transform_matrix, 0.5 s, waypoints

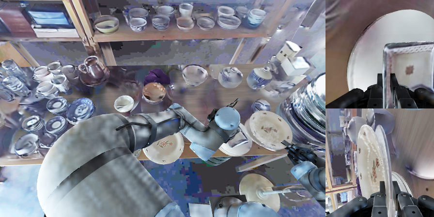R 266 -577 108, 84 39 -37, -34 -16 -93, 12. L 328 -346 48, 11 -37 -92, 27 -88 39, 12. Camera 75 3 753, 52 -5 -85, -5 -100 3
right matrix: 0.416 -0.337 0.845 0.266 -0.909 -0.155 0.386 -0.577 0.001 -0.929 -0.371 0.108; gripper: 0.012
left matrix: 0.956 0.270 0.115 0.328 0.293 -0.881 -0.372 -0.346 0.001 0.389 -0.921 0.048; gripper: 0.012

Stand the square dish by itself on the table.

right matrix: 0.415 -0.337 0.845 0.266 -0.910 -0.156 0.385 -0.577 0.002 -0.929 -0.371 0.108; gripper: 0.000
left matrix: 0.956 0.224 0.187 0.327 0.292 -0.732 -0.616 -0.346 -0.001 0.644 -0.765 0.080; gripper: 0.000
